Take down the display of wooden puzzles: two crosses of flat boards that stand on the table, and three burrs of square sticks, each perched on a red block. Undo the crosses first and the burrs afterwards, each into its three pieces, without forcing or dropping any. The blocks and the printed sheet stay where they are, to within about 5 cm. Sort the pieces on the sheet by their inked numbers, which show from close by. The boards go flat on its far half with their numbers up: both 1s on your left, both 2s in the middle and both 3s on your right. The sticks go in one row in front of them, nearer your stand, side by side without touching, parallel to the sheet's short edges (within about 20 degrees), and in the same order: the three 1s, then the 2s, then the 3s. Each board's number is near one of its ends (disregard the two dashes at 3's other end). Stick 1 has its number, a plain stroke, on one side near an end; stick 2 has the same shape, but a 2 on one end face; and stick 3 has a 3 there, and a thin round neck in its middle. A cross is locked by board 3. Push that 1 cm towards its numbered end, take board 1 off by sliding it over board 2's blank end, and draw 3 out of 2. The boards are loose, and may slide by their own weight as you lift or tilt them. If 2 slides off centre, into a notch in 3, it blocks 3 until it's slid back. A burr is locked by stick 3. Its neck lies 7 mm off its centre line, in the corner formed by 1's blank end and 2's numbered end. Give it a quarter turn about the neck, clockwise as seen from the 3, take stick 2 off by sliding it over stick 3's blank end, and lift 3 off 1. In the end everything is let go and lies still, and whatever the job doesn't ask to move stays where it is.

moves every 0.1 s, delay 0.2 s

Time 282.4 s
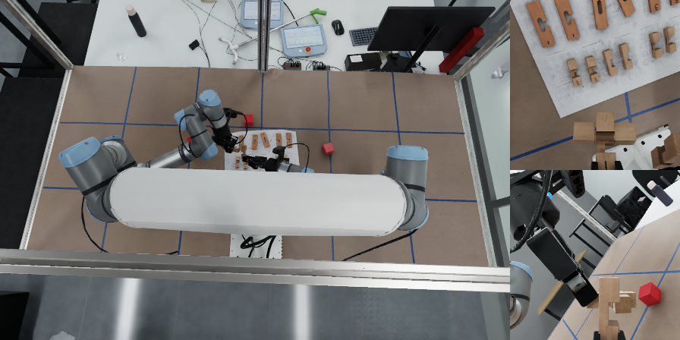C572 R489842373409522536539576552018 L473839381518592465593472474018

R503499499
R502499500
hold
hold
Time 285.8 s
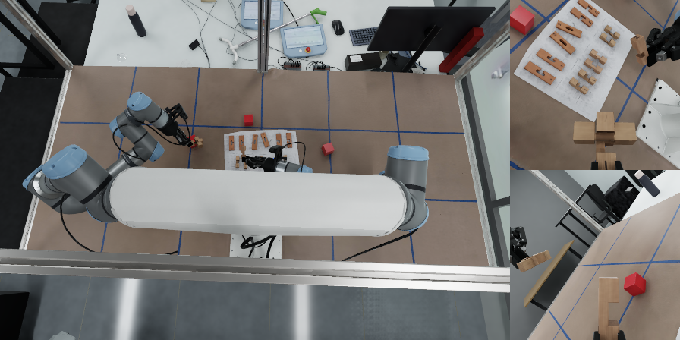C572 R488850375413534535548573549018 L429823383545588481545460420018

R507564515490504469490
R514566516489505467490
R522566516488506466490
R530565515487507465490
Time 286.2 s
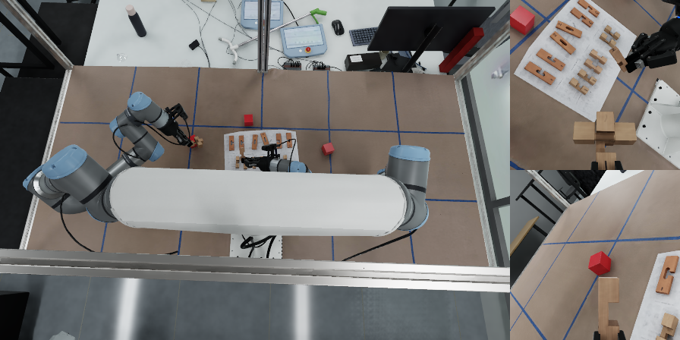C572 R488864378424555533565563543018 L429823383545588482545460420018

R537562514486508465490
R544557512486509465490
R549551510486510466490
R553544507486511467490
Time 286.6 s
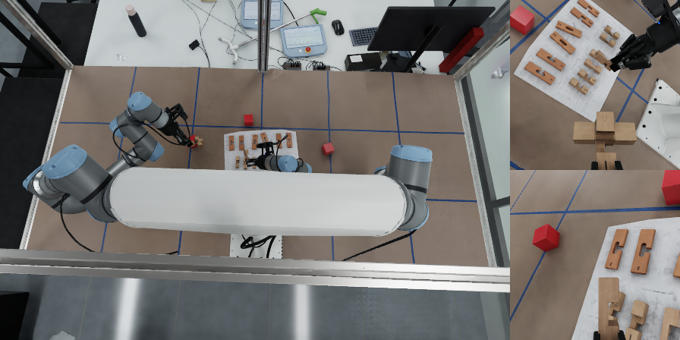C572 R494880382445578529582547532018 L429823383545588481545460420018

R555537505487511469490
R555530503488511471490
R553523501489511474490
R548517499490510477490
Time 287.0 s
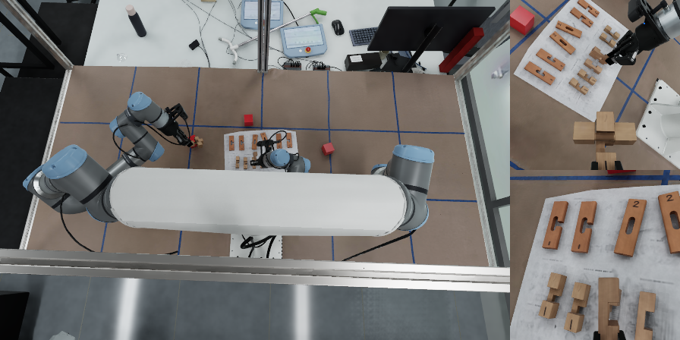C572 R506892383470593522595525520018 L429823383545588481545460420018

R542512498492509481490
R534508498493507485490
R525505498495505489490
R516502499497504493490
